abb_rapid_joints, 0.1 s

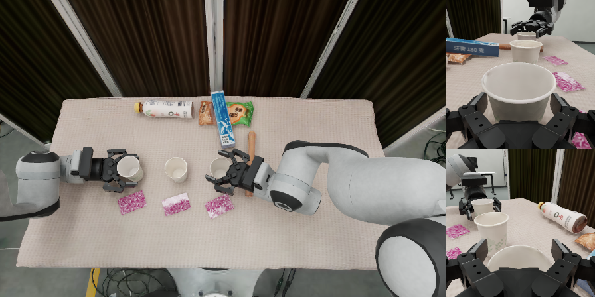R joints -22 34 33 -134 114 126 143, 504 41 92, 37 90 -21, 92 -38 0, 85. L joints 47 44 -16 -115 -53 102 110, 483 300 44, 12 -96 -25, -99 -13 1, 85. Camera 214 4 914, 39 1 -92, 6 -100 1
T_ROB_R: MoveAbsJ [-21.7,33.8,33.3,-134.3,113.8,125.5,142.5], vmax, fine, tool0;
T_ROB_R: g_MoveTo 84.7;
T_ROB_L: MoveAbsJ [47.2,44.5,-15.5,-114.7,-53.2,101.9,109.7], vmax, fine, tool0;
T_ROB_L: g_MoveTo 84.9;

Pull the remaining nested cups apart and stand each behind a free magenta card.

T_ROB_R: MoveAbsJ [-21.8,34.3,33.1,-134.1,113.7,124.8,141.9], vmax, fine, tool0;
T_ROB_R: g_MoveTo 84.8;
T_ROB_L: g_MoveTo 85.0;
